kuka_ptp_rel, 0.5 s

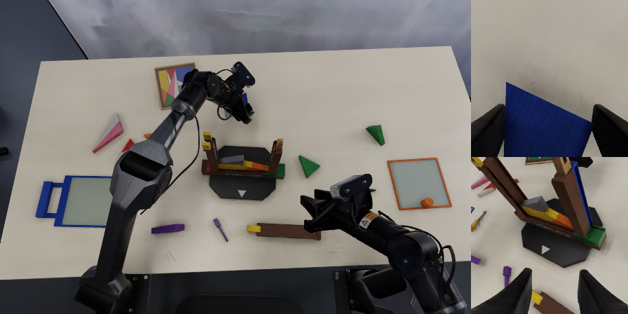R joints 17 41 -29 34 41 -17, 180 -157 225, 56 53 -63, 40 -85 -36, 33. L joints -22 143 -125 -24 53 44, 506 -23 74, 26 -47 -84, -86 -51 1, 63. Camera 7 6 907, 37 0 -93, -3 -100 -1

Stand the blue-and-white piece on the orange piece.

R: GRIP(34.2)
L: PTP_REL {A1 -1.17, A2 -17.31, A3 14.15, A4 -8.61, A5 5.76, A6 -3.78}
L: GRIP(22.7)
